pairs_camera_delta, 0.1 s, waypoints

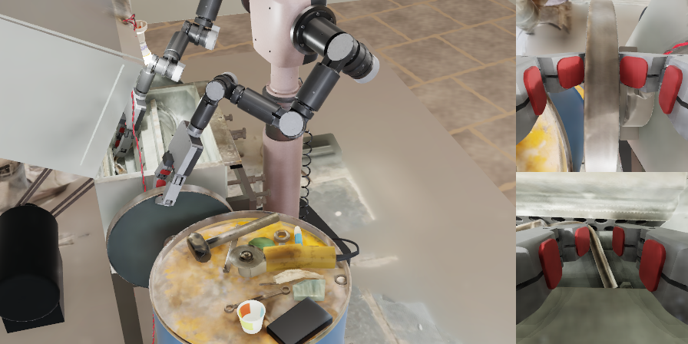R -554 -84 2543, -41 76 51, -24 -63 74, 32. L -313 85 2010, -46 77 44, -25 -59 77, 12. Base. Head -10 60. Camera 1378, 0 -79 -61

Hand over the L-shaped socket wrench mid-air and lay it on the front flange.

R: position x=+0 y=+1 z=-1 rotation rx=+0.1 ry=-0.1 rz=-0.1 grip=+1 | L: position x=+0 y=+0 z=+0 grip=-1 | base forward=+0 left=+0 turn_left=+0.0 | head pan=+0.1 tilt=+0.0
